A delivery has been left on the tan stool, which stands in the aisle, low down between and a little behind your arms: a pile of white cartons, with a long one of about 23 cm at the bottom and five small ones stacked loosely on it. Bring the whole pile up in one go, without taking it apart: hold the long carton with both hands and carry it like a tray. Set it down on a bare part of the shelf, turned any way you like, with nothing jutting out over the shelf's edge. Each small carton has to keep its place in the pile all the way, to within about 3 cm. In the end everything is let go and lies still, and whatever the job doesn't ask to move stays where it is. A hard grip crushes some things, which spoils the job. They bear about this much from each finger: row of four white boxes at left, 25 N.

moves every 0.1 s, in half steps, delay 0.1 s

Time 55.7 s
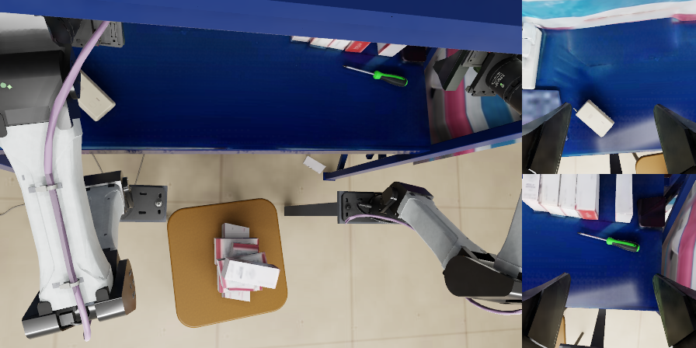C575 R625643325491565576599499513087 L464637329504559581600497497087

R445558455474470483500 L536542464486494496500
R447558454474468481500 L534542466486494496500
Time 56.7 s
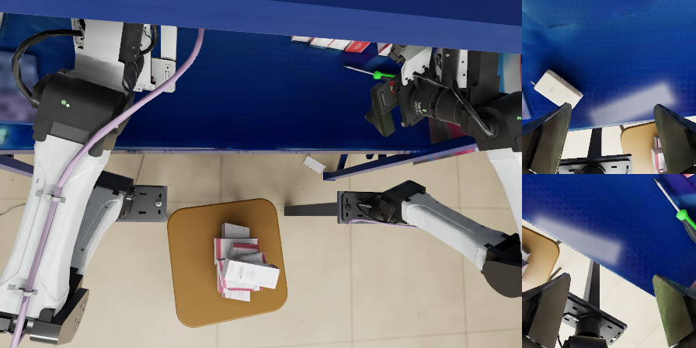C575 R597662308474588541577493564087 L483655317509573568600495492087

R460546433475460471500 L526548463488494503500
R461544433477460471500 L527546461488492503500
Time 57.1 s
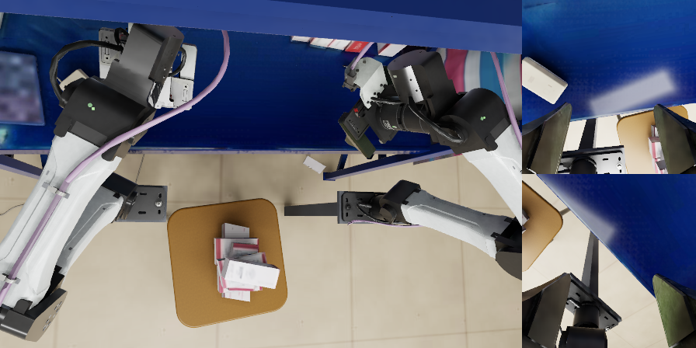C575 R585669297476594523554493584087 L491663311511578562599495489087

R468536426483462472500 L523546462490492503500
R471534424485462470500 L525548463489494505500
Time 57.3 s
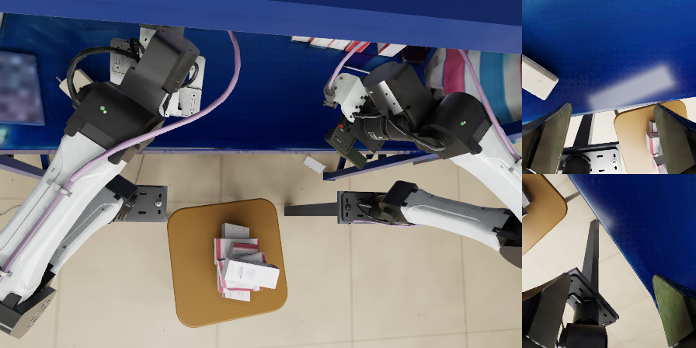C575 R581671291478596517542494590087 L494666308512579560599495487087

R475532425489462471500 L525550463487494507500
R477530425493462473500 L524548465489492507500
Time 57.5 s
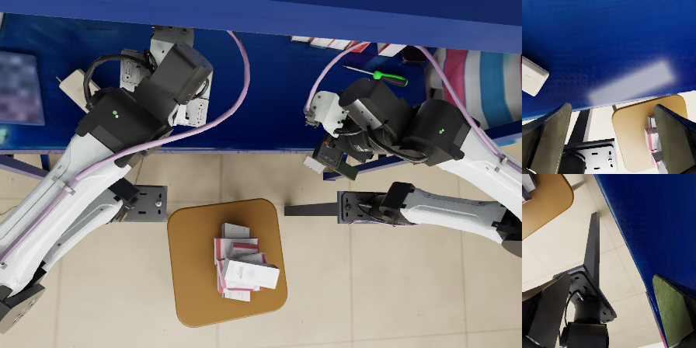C575 R576674285481597512530494595087 L497669305513580558599494486087

R478526427495464473500 L522548466489492507500
R478524427497464475500 L520550464489492507500
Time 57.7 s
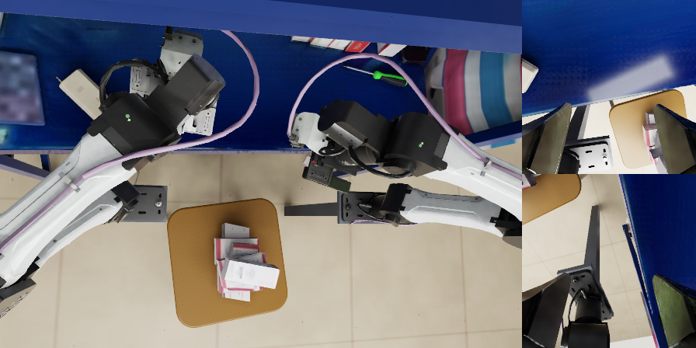C575 R573676278485598508518495598087 L500673302513583555599495485087

R478522427501464476500 L520548466491492507500
R476518429502464480500 L524546467493492505500
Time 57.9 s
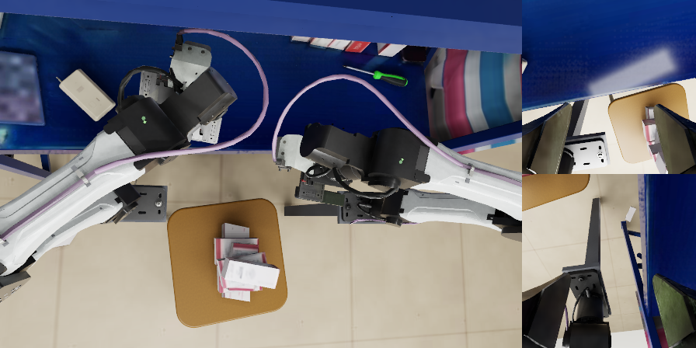C575 R571679273488599506509495599087 L502676300512584552599496484087

R474514431504464484500 L526546467493492505500
R470510432505464489500 L528542469496492504500
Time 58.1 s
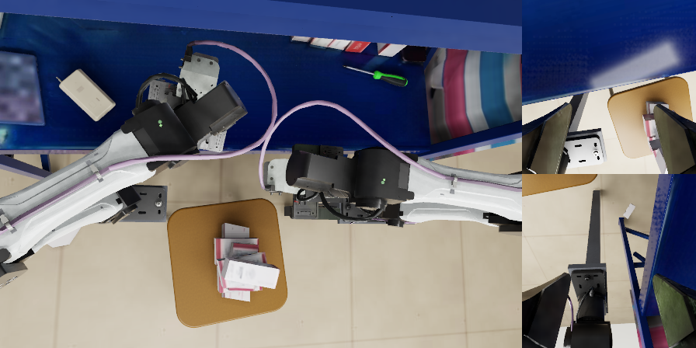C575 R569681265493600504494495600087 L505681295510587549599498483087

R464508431507464493500 L530542471498492502500
R460508431509462495500 L529540473498492502500
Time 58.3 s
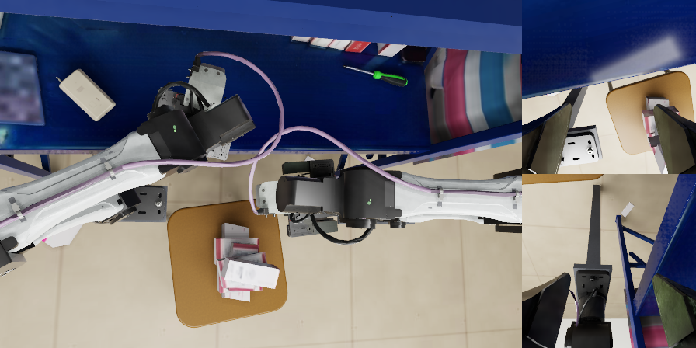C575 R567683258495600504482495598087 L508684292510588547598499482087

R460510431508464497500 L529540473498492502500
R462512431508464499500 L529540473498492502500
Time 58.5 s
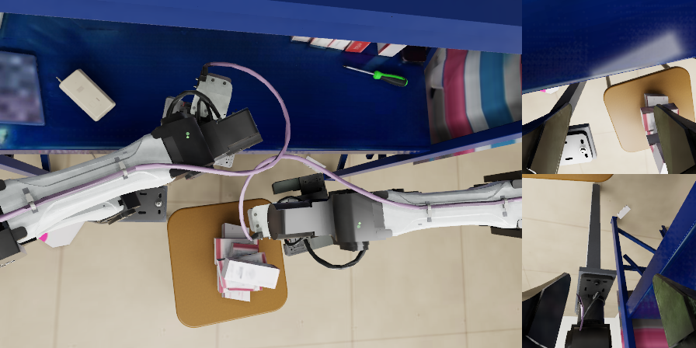C575 R565684253496600505473494596087 L510686290509588546598499482087

R464512429510464501500 L528542471500492502500
R464514427510464501500 L528542469500492502500
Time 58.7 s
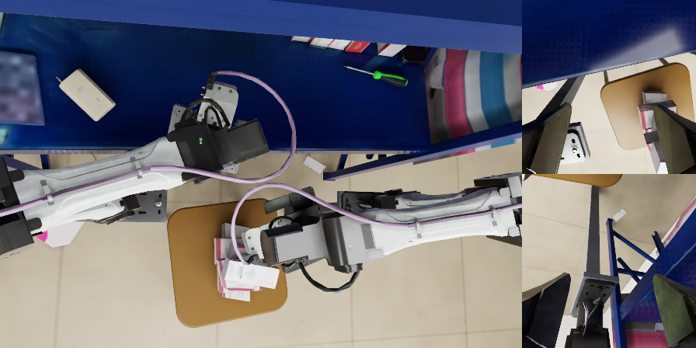C575 R562686245495600506461493592087 L514690286509589544598500481087

R464514427510464503500 L526542469502492502500
R464516427510464503500 L526542471502492502500
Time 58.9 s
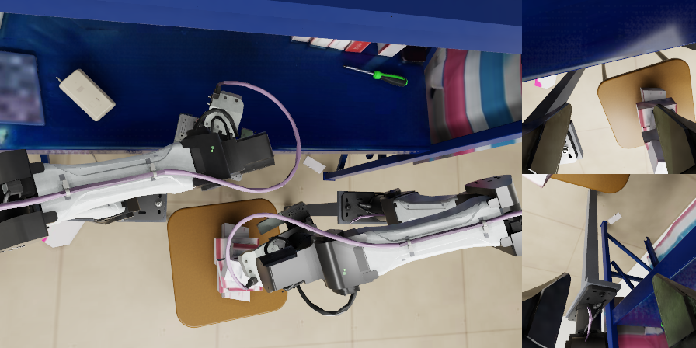C575 R560688240495600506454492589087 L516693284509590543598500481087

R466518428510464503500 L522542470504492500500
R466520426510462503500 L522542470506492501500
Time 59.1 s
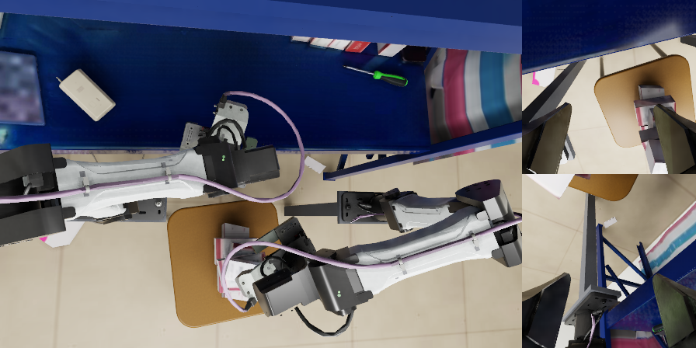C575 R558690234494600507446491584087 L518696281508590543598500480087

R468526426509462505500 L520542468508494501500
R470528426509462505500 L522542468508496501500
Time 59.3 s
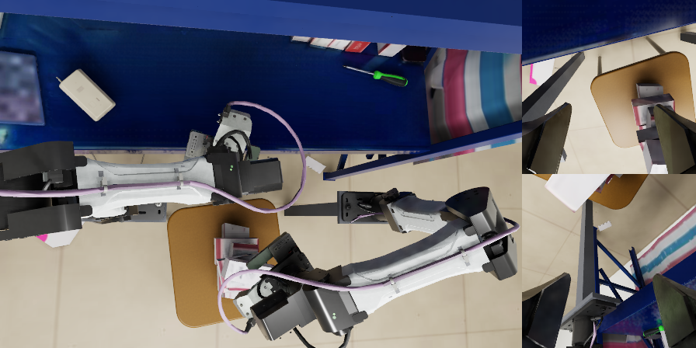C575 R557692227492599507438490578087 L521699277508590543598500480087

R470528430509462505500 L519540472508496501500
R468530430511462505500 L517540472510496499500
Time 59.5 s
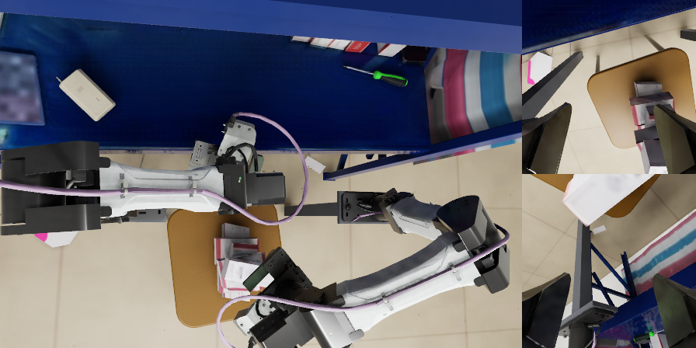C575 R555696219491599507430488570087 L524703273509590543598500478087

R468534432511462505500 L517540472510496497500
R470538432511462505500 L518542470512498497500
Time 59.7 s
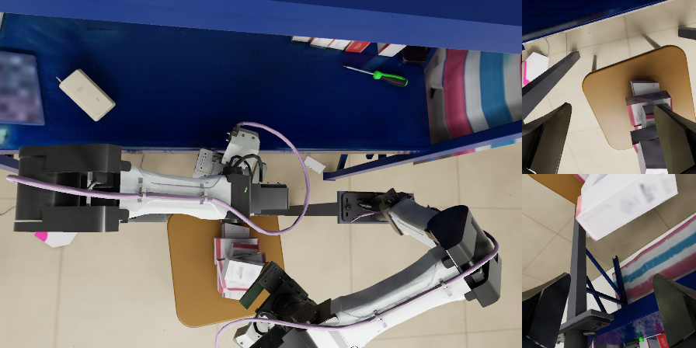C575 R553699213489599508424486563087 L526706269511589544597500477087

R473544434513462506500 L517544472510498497500
R473550434513462506500 L518546470510498497500
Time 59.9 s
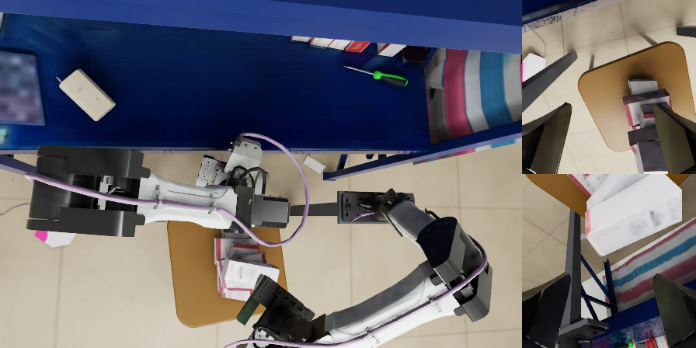C575 R552703208488599509418485555087 L528710266512589545597499475087

R473552436513462506500 L518546470508496497500
R473558440514464504500 L518550470504494498500
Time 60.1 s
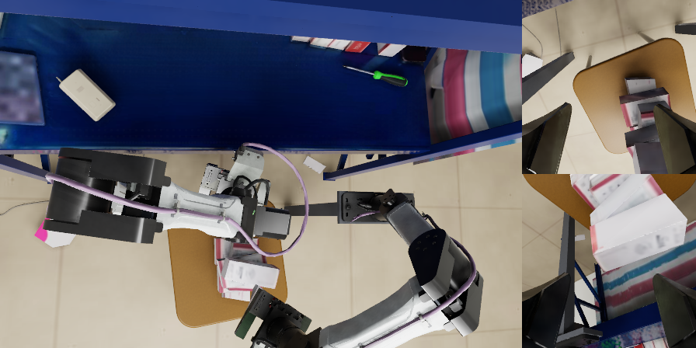C575 R551707203487599509415484549087 L529713263513588545597499475087

R472560444514464504500 L520554470502492498500
R474564447514464504500 L524554469498492498500
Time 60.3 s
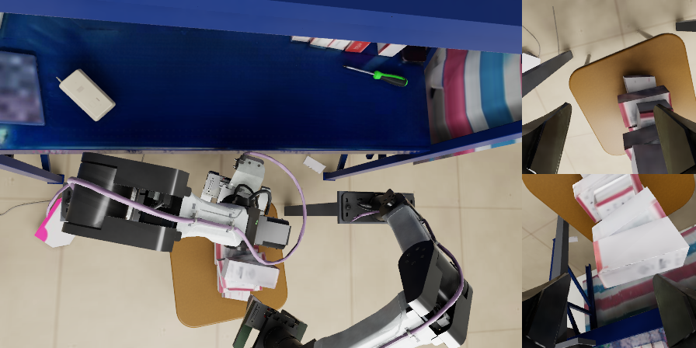C575 R550712199486598510411483542087 L530717261512588545597500475087

R477570453514464504500 L530558465492490497500
R481574457516464502500 L539560462486486496500
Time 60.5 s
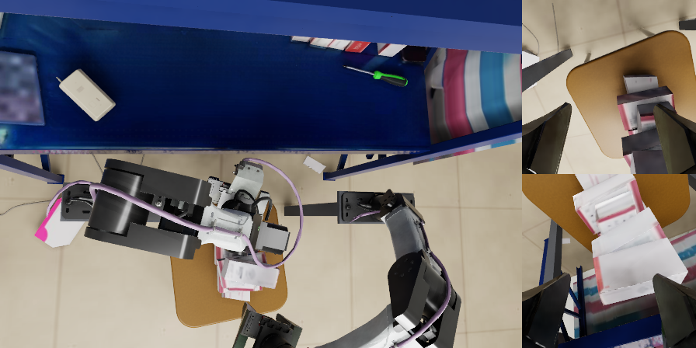C575 R549719194484598511407482532087 L531724258510589544597501477087

R481576459516464502500 L541564458480484498500
R482578464514466500500 L539570456474482501500
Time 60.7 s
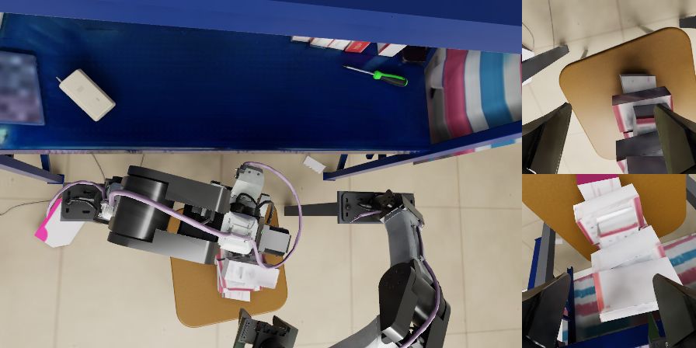C575 R548724191484598512405481526087 L533728256509590542598500479087

R483580470514466500500 L537574458470480502500
R487584476514468500500 L534580464465476506500
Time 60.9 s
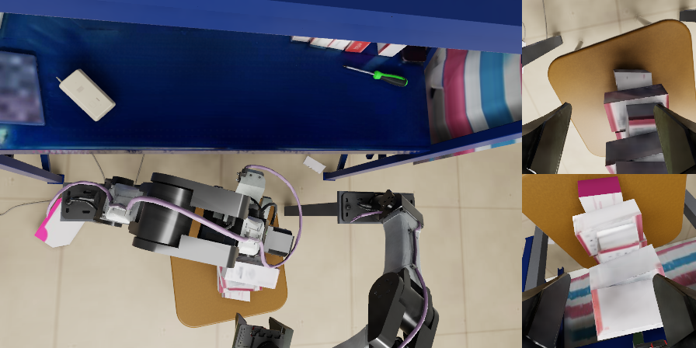C575 R547732188484598513403482517087 L536735252506594535599499483087

R490588481514468498500 L534584470461472508500
R493590487514468498500 L533586478459468507500
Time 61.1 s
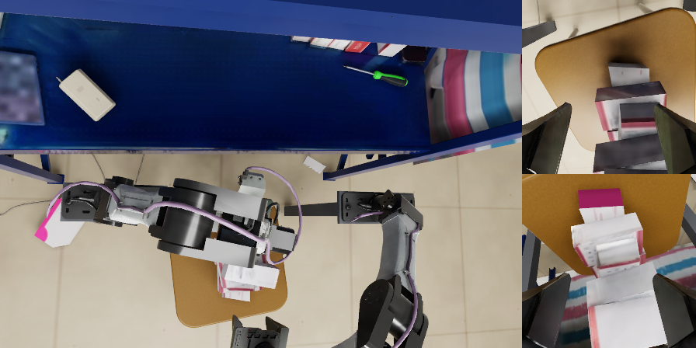C575 R547740186484598514402483510087 L539742251502596527600500490087

R495586491514472498500 L529580479459470507500
R494562497512478499500 L520558482469476504500
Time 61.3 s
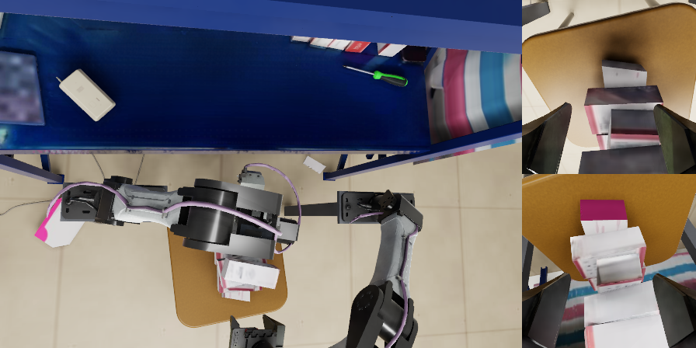C575 R547745186484598515401484505087 L541747250500598520600501496087

R494552499510482499500 L518546486473480505500
R496544502510484499500 L515540490475482505500
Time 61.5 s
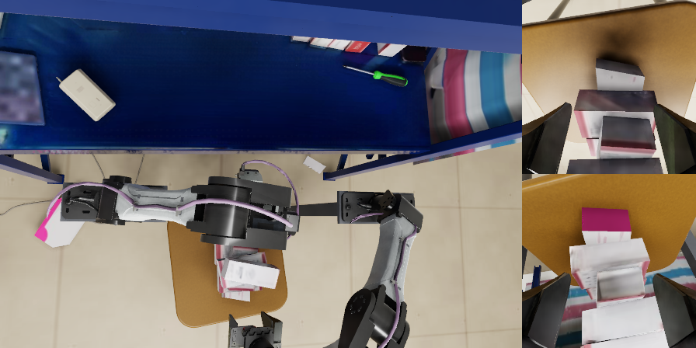C575 R547750186484598515401484500087 L543752249499599513600501501087

R496544504510486497500 L513542495477482505500
R499544508512486497500 L502540498481482508500
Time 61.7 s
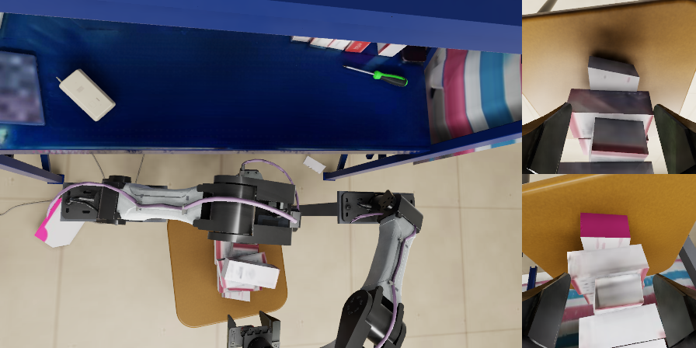C575 R547753185484598515401484498087 L545755250499600508600501505087

R503536510512488497500 L496532496485486508500
R503530510510490497500 L496526496487488507500
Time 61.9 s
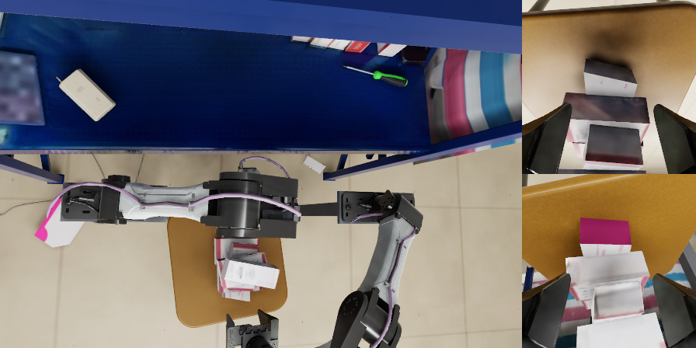C575 R547755186485598516401485497087 L545756250498600506600502507087

R503526510510492497500 L498522500489490507500
R503526510510494499500 L496522504491490507500
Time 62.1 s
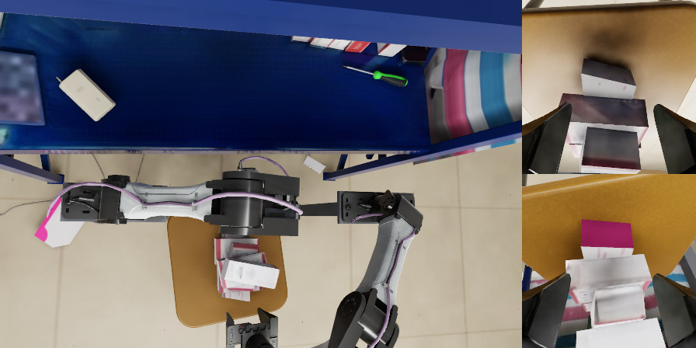C575 R547756186485598516401485495087 L546758250498600504600502509087

R505528513510494497500 L496522504491490507500
R506528515512494497500 L492522503493490509500
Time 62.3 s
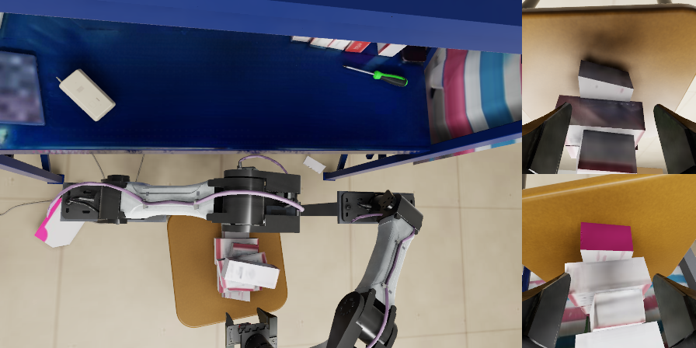C575 R547758186485598516401486495087 L546759251498600503599502511087

R505524513510494497500 L490520503493492509500
R503518512510494497500 L490516501495494507500
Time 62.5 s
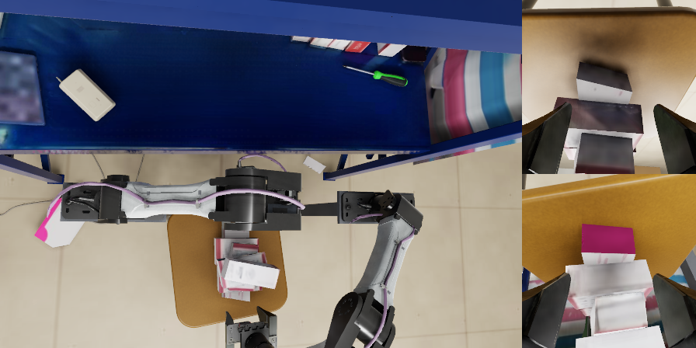C575 R547759186486598517401486495087 L546760251498600502599502512087

R503512510510494499500 L488512499495494507500
R503512510510496499500 L486510498495496507500
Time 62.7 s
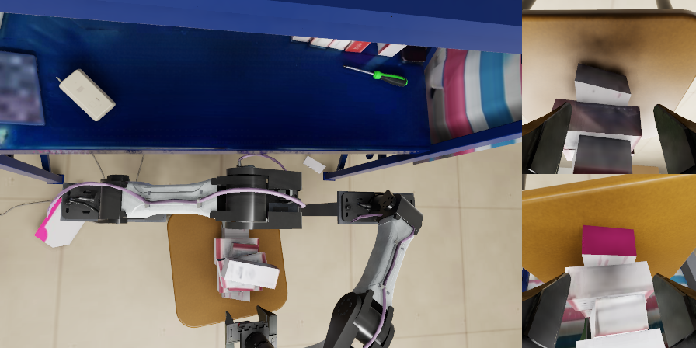C575 R547759186485598516401486494087 L547760251498600502599502512087

R505512513510496499500 L484510498495496509500
R505512513510496499500 L484510498495496509500
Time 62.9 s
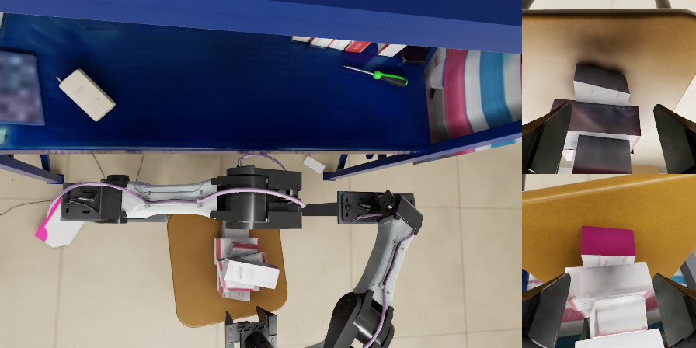C575 R547759186485598516401486494087 L547760251498600501599501512087

R505512513510496497500 L484510498497496510500
R505512513510496497500 L484510498497496510500
R505510513510496497500 L484510498497496510500
R506510515510496497500 L482510498497496510500
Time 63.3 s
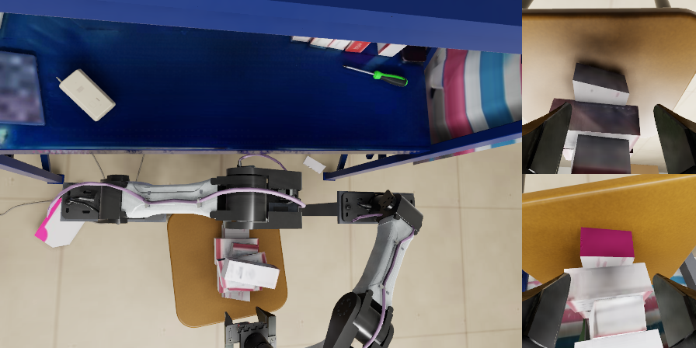C575 R547759186485598516401486495087 L547760251498600501599501512087

R508510517510496497500 L482510498497496510500
R508510517510496497500 L482510500497496510500
